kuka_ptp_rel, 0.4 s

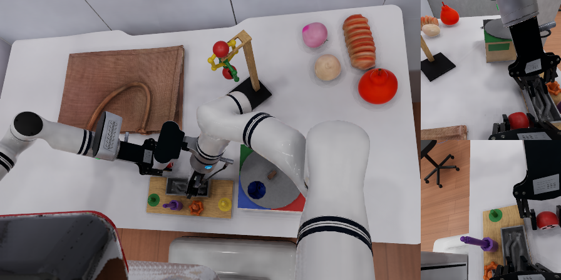R joints 58 110 -142 -52 -85 -60 133, 226 32 37, -29 44 -85, 94 -3 -34, 17. L joints -29 -98 117 53 -96 -66 102, 287 95 47, -5 -67 -74, -100 7 0, 33. Camera 134 -204 831, 25 23 -94, 5 -97 -22

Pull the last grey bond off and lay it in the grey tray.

R: PTP_REL {A1 0.06, A2 0.14, A3 -0.06, A4 0.09, A5 -0.13, A6 0.17, A7 0.04}
R: GRIP(18.4)
L: GRIP(0.0)
